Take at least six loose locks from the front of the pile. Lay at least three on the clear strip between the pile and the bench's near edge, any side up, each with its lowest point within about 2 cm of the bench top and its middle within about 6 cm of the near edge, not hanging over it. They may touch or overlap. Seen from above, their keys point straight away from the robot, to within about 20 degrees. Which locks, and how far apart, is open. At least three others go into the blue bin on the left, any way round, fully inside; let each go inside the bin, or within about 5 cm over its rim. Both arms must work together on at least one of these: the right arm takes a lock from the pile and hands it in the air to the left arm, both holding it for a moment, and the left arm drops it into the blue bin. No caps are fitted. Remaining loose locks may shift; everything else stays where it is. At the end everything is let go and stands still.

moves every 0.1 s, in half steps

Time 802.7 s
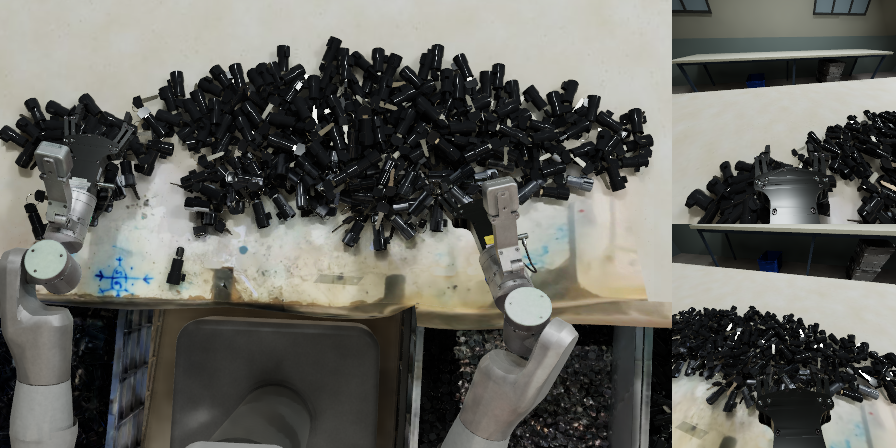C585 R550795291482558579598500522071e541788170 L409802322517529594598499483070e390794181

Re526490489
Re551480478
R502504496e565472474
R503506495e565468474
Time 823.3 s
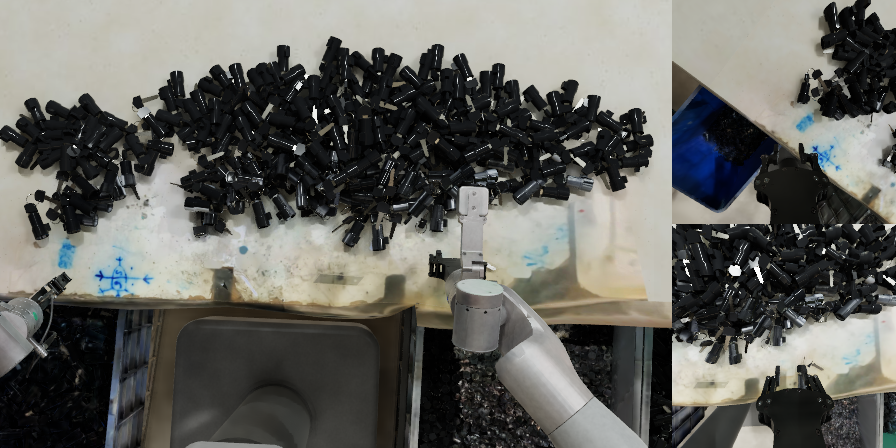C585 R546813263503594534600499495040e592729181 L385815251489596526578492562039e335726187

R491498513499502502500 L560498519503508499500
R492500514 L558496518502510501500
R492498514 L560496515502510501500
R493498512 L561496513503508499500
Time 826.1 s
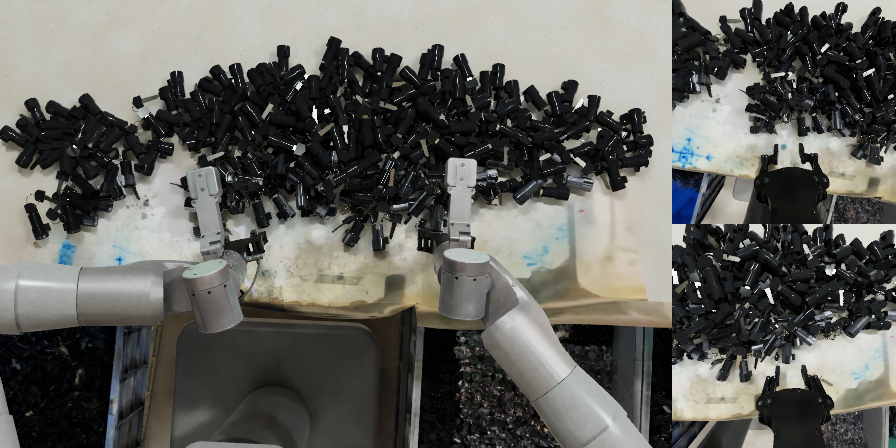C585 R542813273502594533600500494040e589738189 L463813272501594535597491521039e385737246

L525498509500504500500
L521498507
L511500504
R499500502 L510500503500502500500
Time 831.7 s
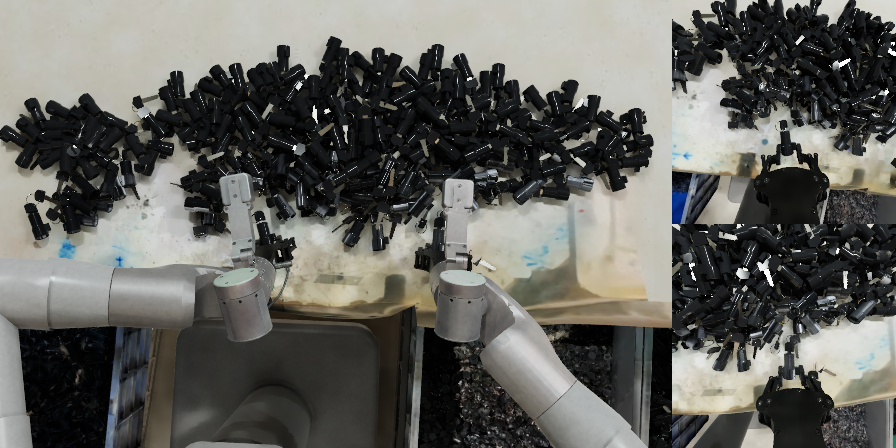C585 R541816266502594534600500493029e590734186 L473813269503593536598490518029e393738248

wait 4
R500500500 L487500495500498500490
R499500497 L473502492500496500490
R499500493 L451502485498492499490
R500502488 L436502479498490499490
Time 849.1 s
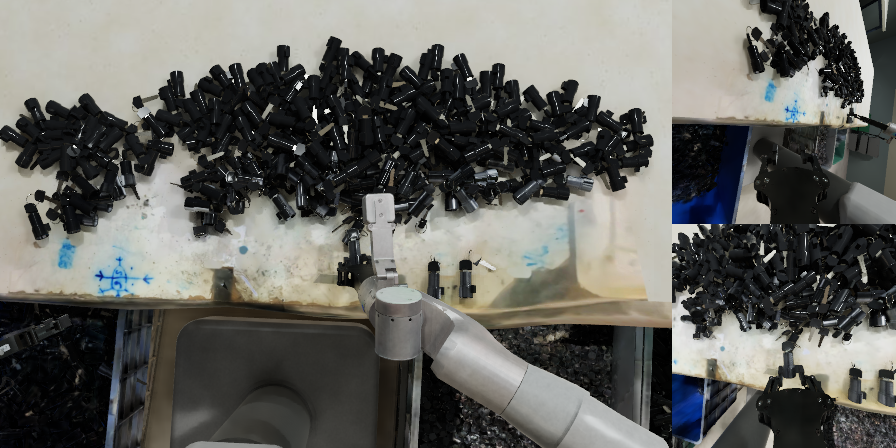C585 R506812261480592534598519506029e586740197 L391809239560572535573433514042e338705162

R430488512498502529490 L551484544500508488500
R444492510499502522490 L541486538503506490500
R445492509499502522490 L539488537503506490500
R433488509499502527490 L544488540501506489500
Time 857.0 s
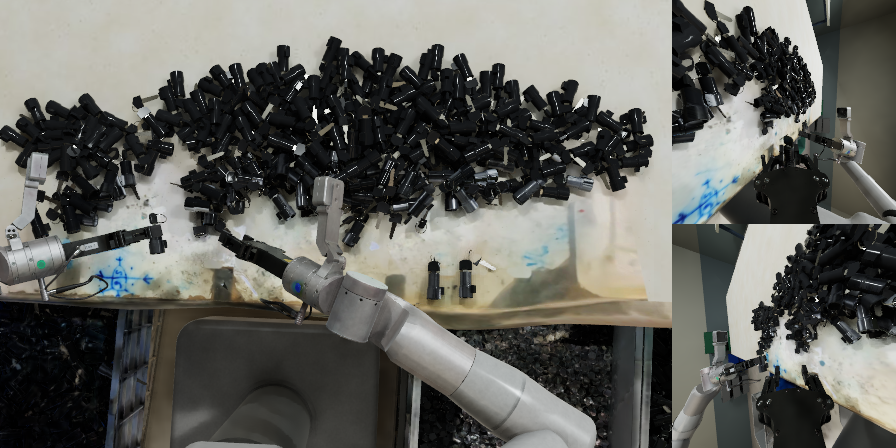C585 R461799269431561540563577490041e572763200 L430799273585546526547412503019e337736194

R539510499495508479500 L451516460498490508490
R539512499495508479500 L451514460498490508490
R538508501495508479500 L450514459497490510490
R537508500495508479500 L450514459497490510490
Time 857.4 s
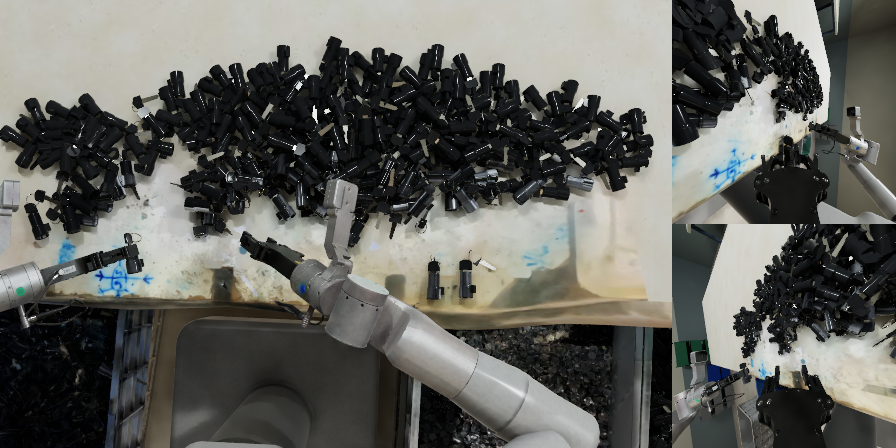C585 R469802269445573541573566483041e573762200 L420802265580551532552415507019e335727185

R534508500495508479500e493506505 L450516459498488508490
R534508500495506479500e493506505 L448516458498488508490
R530508500496506482500 L445516454497488510490
R532508499496508482500 L444516456497488510490
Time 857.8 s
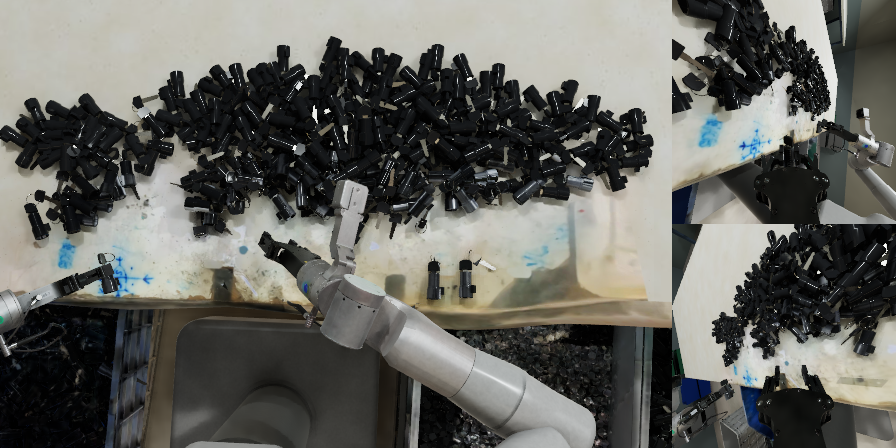C585 R477804269459582540581553476041e572762202 L410804257573556538556418513019e334717177

R530508499496508482500 L444518453497488510490
R530506500496506482500 L441516454497488510490
R515502501497502489500 L461512467496492507490e507460488
R514502503499504490500e504480523 L461512467496492507490e509460491
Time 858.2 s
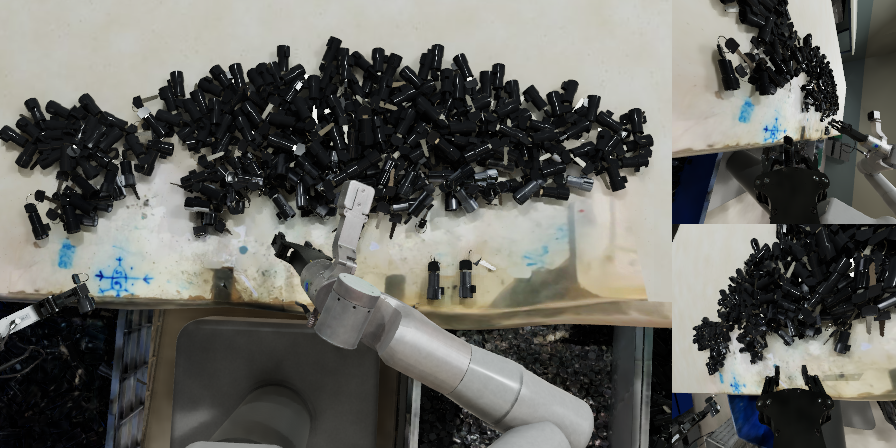C585 R482806268469587539586543471041e571761204 L400807250567561542559421518019e336708172

R525508500497506485500e504474525 L453512461498490508490
R526506503499504486500 L454514463498490508490
R520504504499504490500 L457514462496490507490
R521506503497504489500 L450514459498488508490
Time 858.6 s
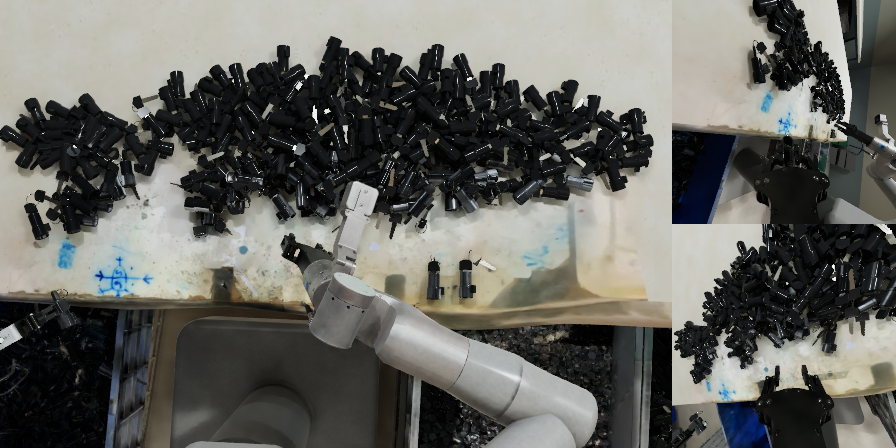C585 R487808268479590538588534468041e572758208 L390809243561564547562425523019e338701169

R521506503498504487500e503474524 L443514455497486510490
R515504501499504490500e507464529 L444516453497488510490
R518500505499504490500 L444518453497488510490
R518500508499504490500 L439520453497486510490
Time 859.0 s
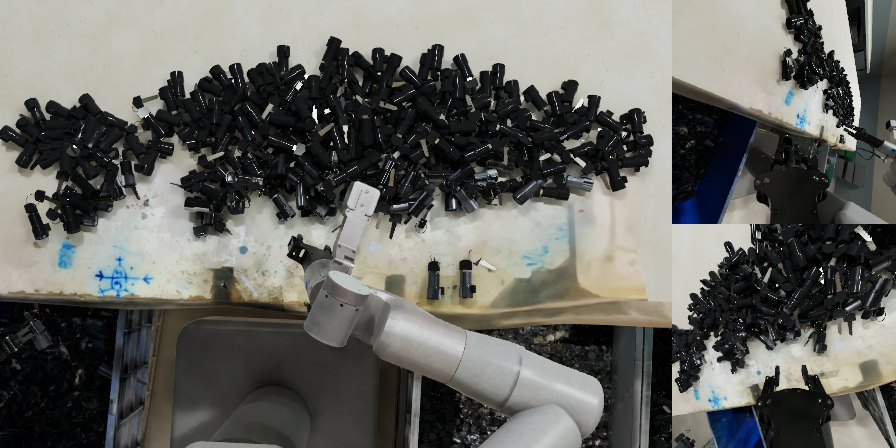C585 R490809267486592537589528465041e572753212 L379812235552568551564429529019e340696167

R512500507501502494500 L460512469496492507490
R513500505501502494500 L467526473494494506490
R517504502498504492500 L463540468495492509490
R515502501498502492500 L464542466495492509490
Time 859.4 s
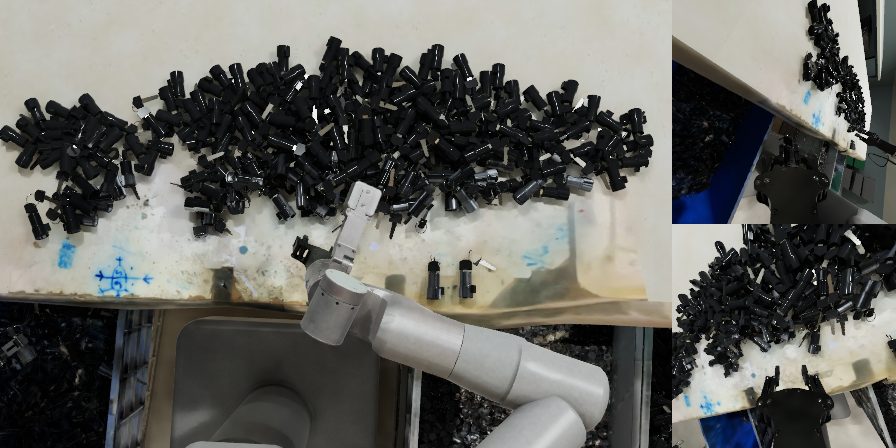C585 R492810267491593536590523463041e572748215 L371817229545572552566433535019e341696168

R518500508500502491500 L479552472492494507490
R519502503499504490500 L485566478492496507490
R516500504499504493500 L493552484494496503490
R514498508499502493500 L494552485494498503490
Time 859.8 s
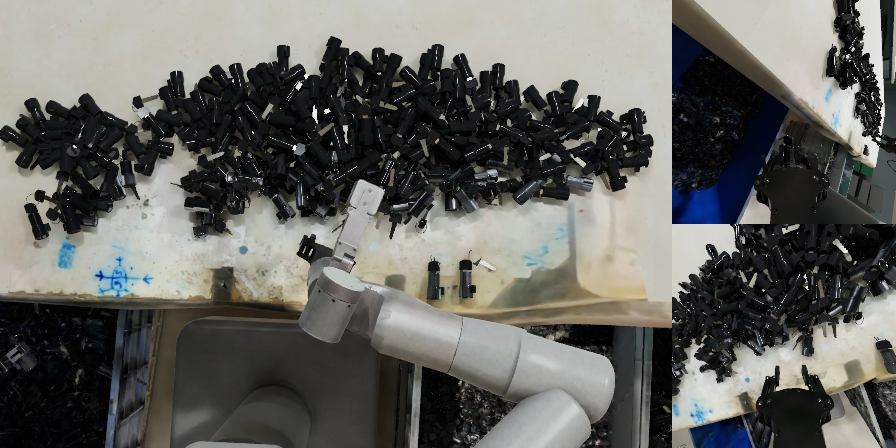C585 R495811267497594535590518461041e572743219 L368828226541576551567437540019e338701171

R519504503499504490500 L492566486493498505490
R513502505499504493500 L496548486494498503490
R511498506499502493500 L498546487494498503490
R515502501499502490500 L492562486492498507490
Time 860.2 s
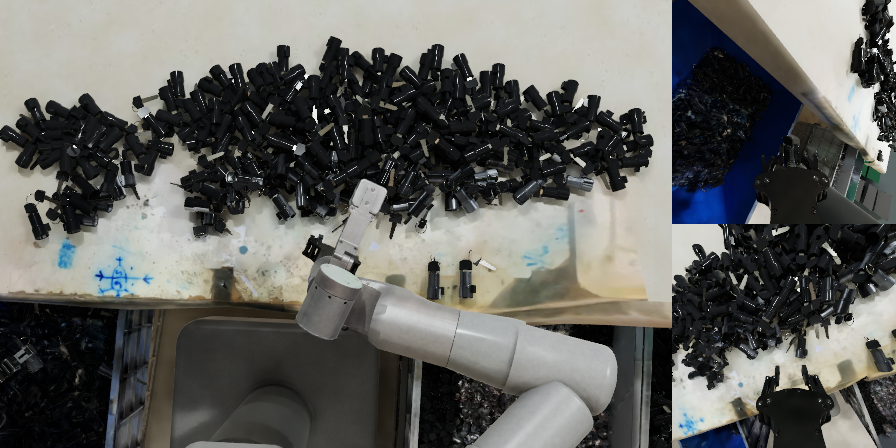C585 R498812267503594533590512459041e572738222 L367838224538579548568441543019e336709174

R510500503501502494500 L497546489494498503490
R509500505501502494500 L497546489494498503490
R512502502498502492500 L492562486493498505490
R510500503498502495500 L498546487494500503490
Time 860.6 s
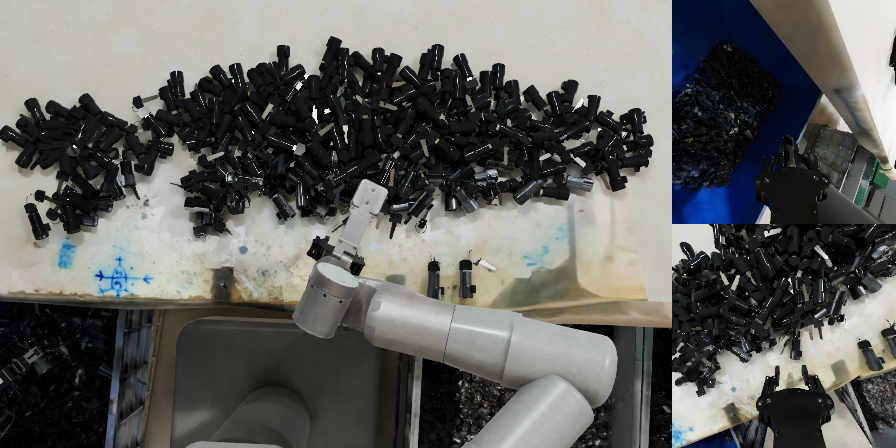C585 R501812267508594532590507457041e570734225 L366848222535582545569445546019e334717178

R511498506501502494500 L498546487494498503490
R512504502498504492500 L493556487494498506490
R510502503499502493500 L498546487494498503490
R506498506 L497538489494498503490
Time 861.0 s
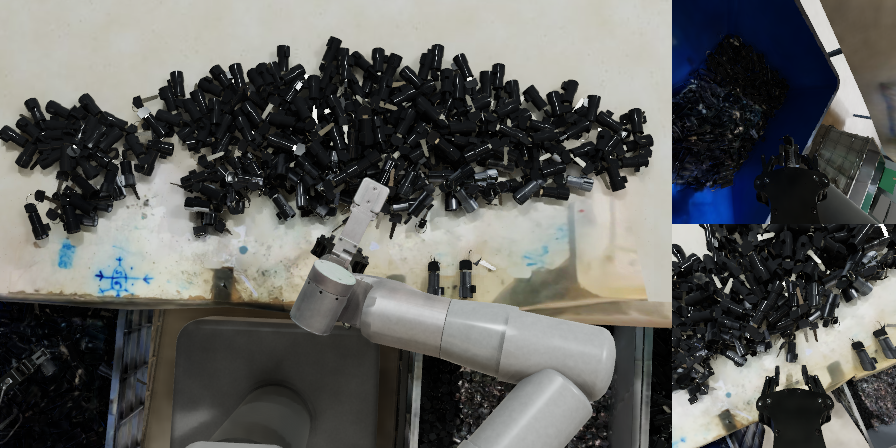C585 R503813267512594531590503456041e569731227 L365857220533585542570448549019e334723180

R505498503499500497500 L494538490495500504490
R504500500499502497500 L497536489
R504500502 L499528490496498503490
R504500502 L499522493
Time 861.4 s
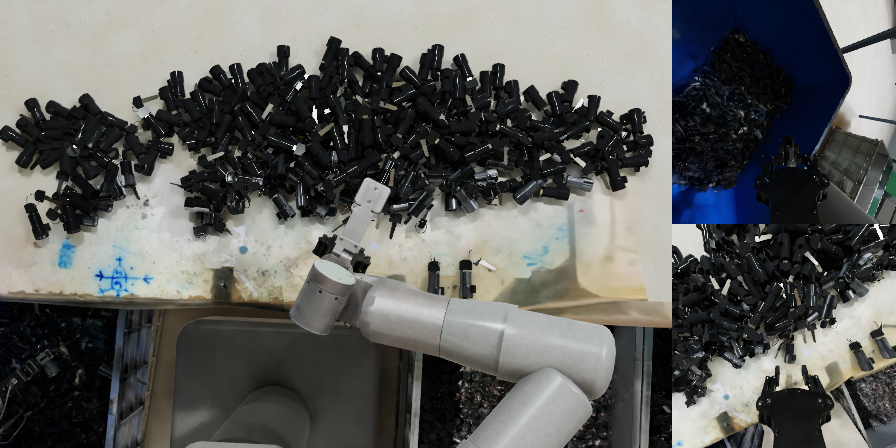C585 R504813267513594531589502455041e568730228 L365863219531586541571450551019e334728182

L498514495
R502500501499500497500 L497512494
L498512495497500501490
R501498503 L500514496
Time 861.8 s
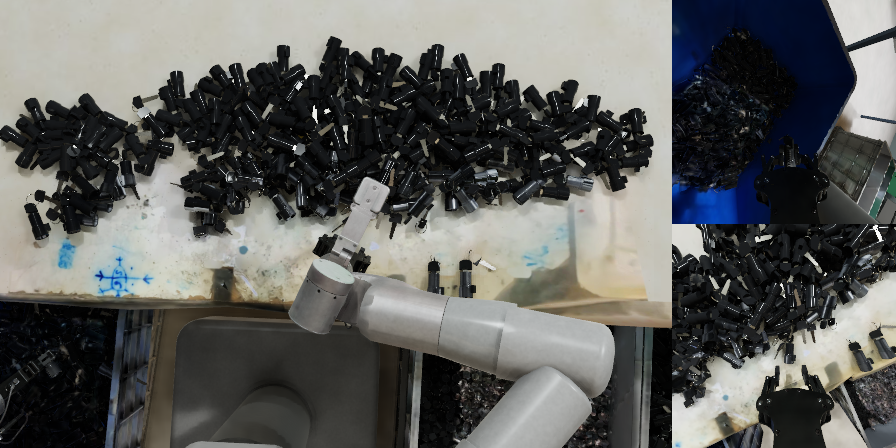C585 R504813267514594531590501455041e568729228 L364865218531586540571451551019e334730183

L498516495496500503490
R502500501 L498516495
R502500501 L499510497
R503502499 L499506497
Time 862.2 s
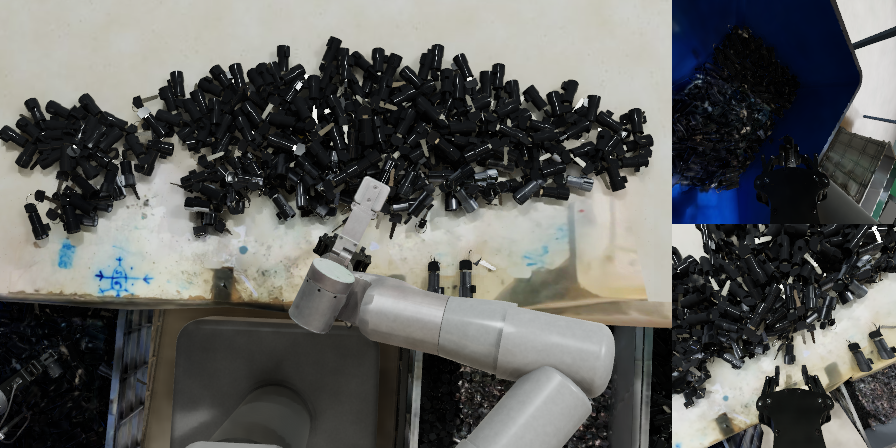C585 R504813268514594531589501455041e568729228 L364867218530587539571452552019e335732183

L499502497
L499502497
L499502497
L499502497
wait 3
R502514505501502498500 L498500499500498500527
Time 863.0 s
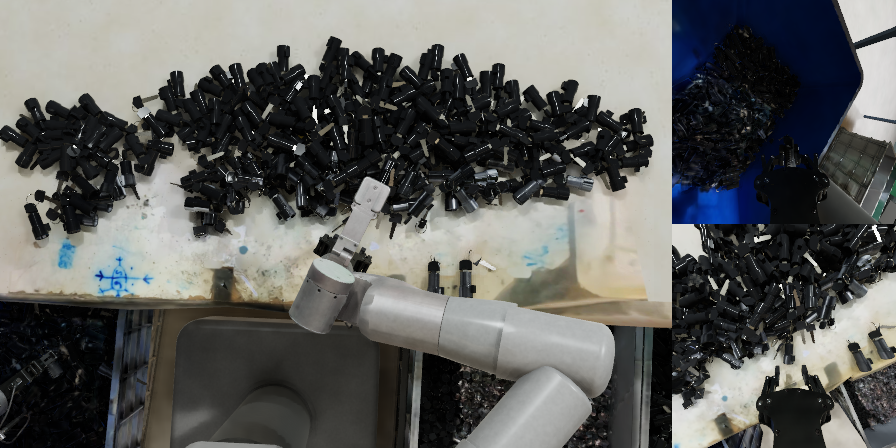C585 R504813268515594531589501455041e568729228 L364868218530587539571453552020e335732184

R501526510 L498500499500498500527
R501530507 L501500498500500500522
R499518502 L502500501500500500506
R499516502
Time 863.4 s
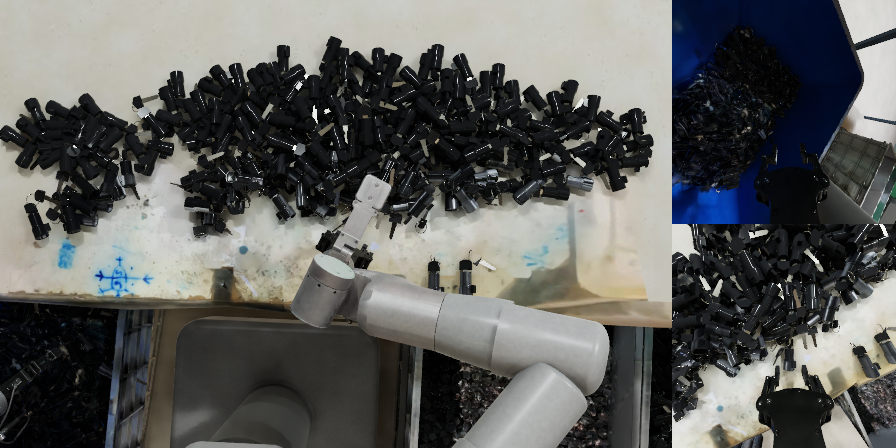C585 R505818269516594531589500454041e567731229 L364868218529587539571453552044e335732184

R500516504
R501516503
R501514503
R499514502e500520496
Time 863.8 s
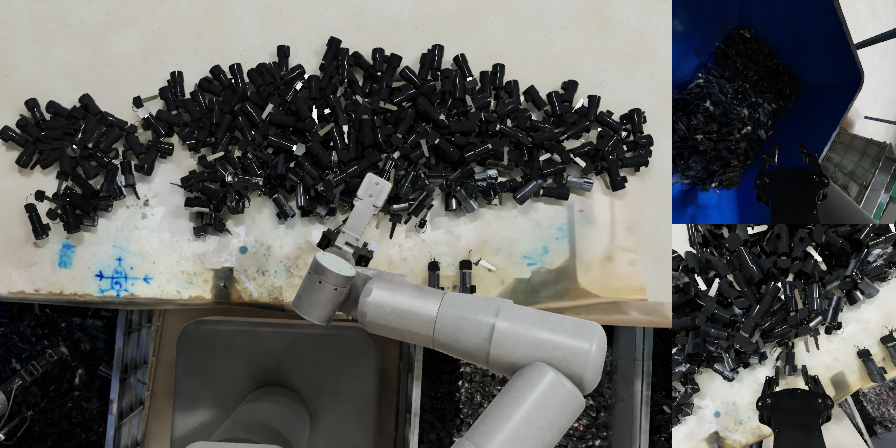C585 R505820270516594531589500454041e567732229 L364868218529587539571453552044e335732184

R499516502e500520496
R500516500
R500508500
hold
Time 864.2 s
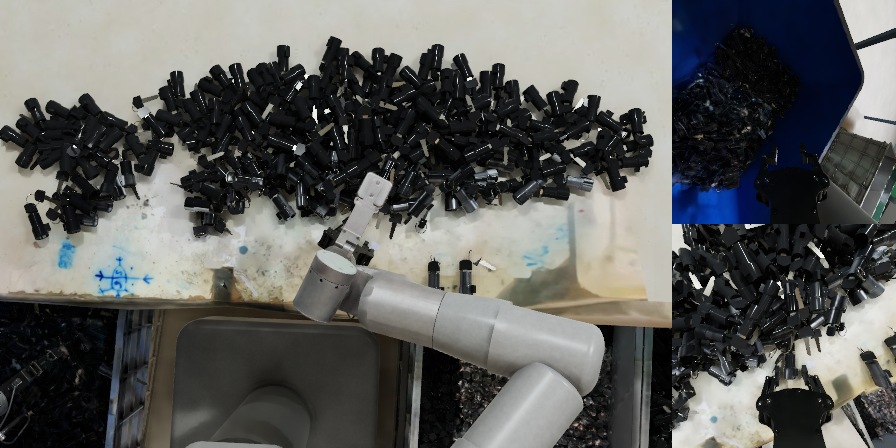C585 R506822271516594531589500454041e567734228 L364868218529587539571453552044e335732184

hold
hold
R498502499500500500460
R498502499500500500460
R498500499500500500472
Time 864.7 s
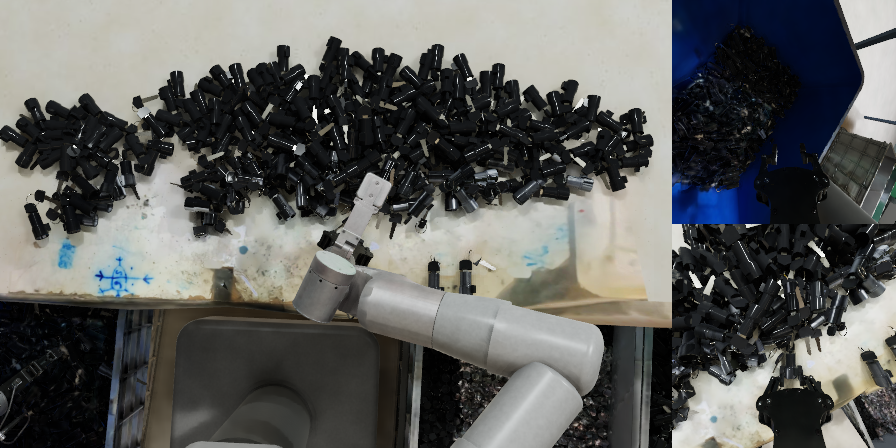C585 R505822271516594531589500454025e567734228 L364868218529587539571453552044e335732184

R500500500500500500477
R500500500500500500477
R500500500500500500477
R494496490
R487494479
R481488472
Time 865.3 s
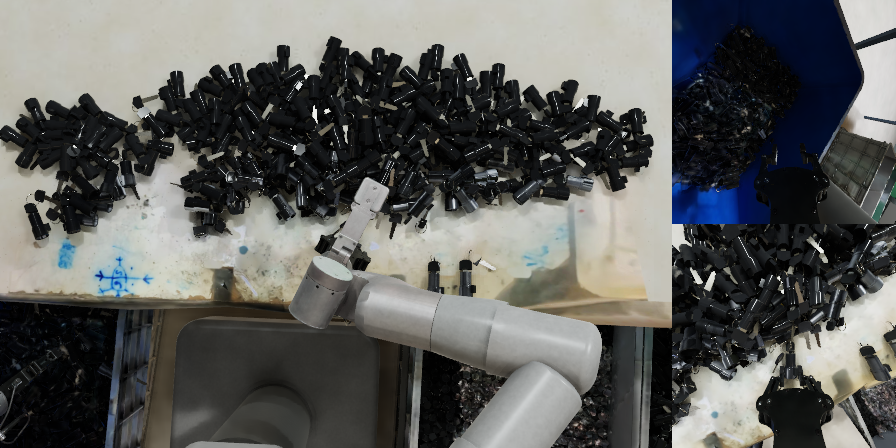C585 R504821268516594531589500454025e566734229 L364868218529587539571453552044e335732184

R483484472
R485484478
R488486484
R493490492
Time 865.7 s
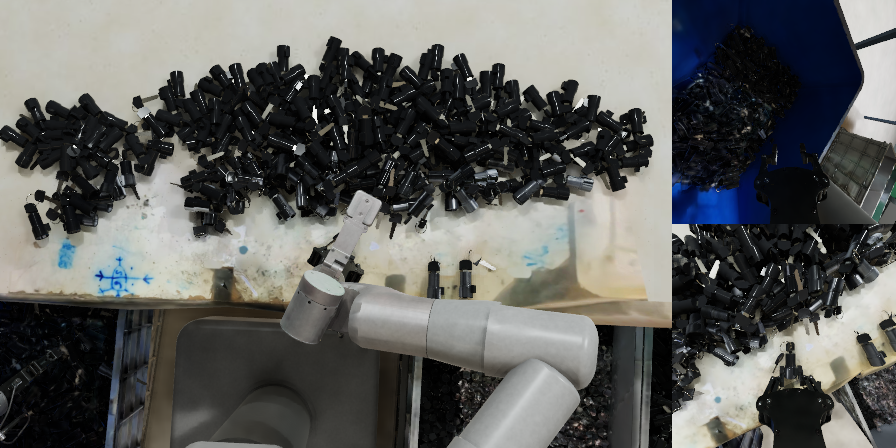C585 R501819264516594531589500454025e565732230 L364868218529587539571453552044e335732184

R493480492
R493470487
R493476496
R498488504
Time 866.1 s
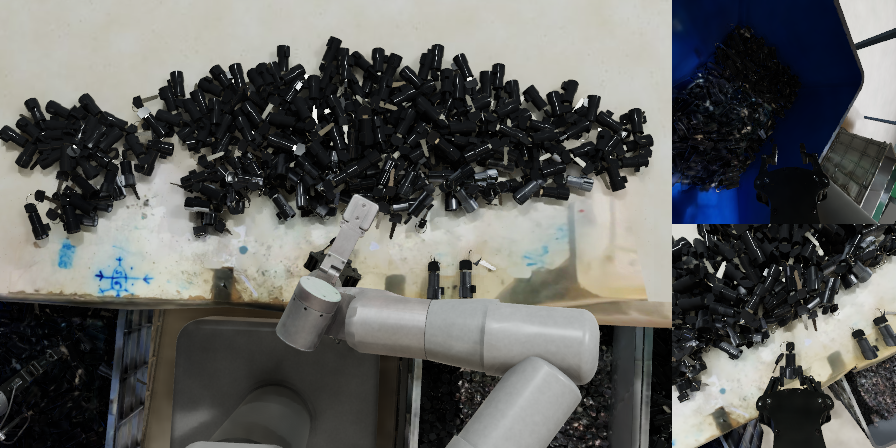C585 R500816262516594531589500454025e565729231 L364868218529587539571453552044e335732183

hold
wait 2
R509500491500492500490 L500488500
R520502484500484500490 L500474500
R531502481500480500490 L496458500
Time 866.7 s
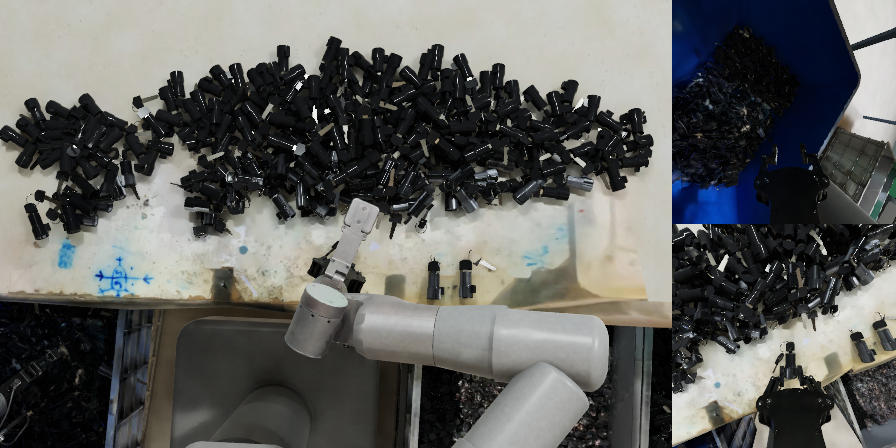C585 R502816260513594532593500462025e568727228 L365865217530587539571453553044e334729182

R534502480500478500490 L496448500
R534502480500480500490 L496448500
R535502478500480500490 L496450503
R534502480500478500490 L496454503
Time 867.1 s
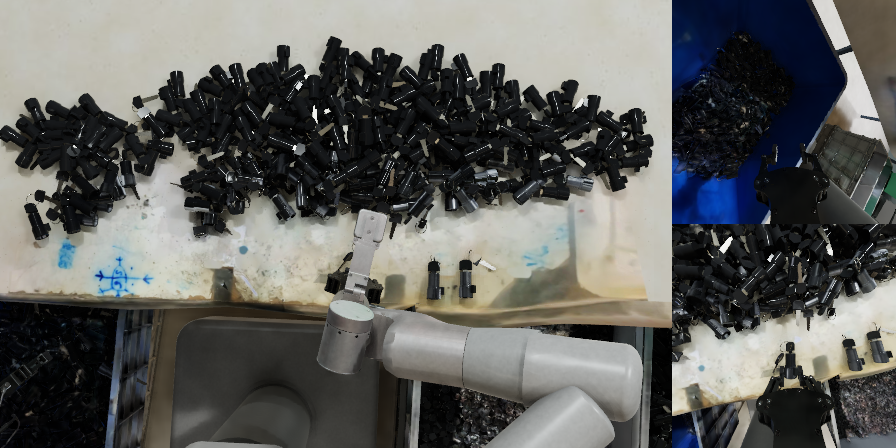C585 R508817255507594533598500479025e576725221 L365855217530587539571453553044e334720179

R534502480500480500490 L496458503
R531502485500480500490 L497468501
R531502490500480500490 L497474501
R521500495500490500490 L497486501
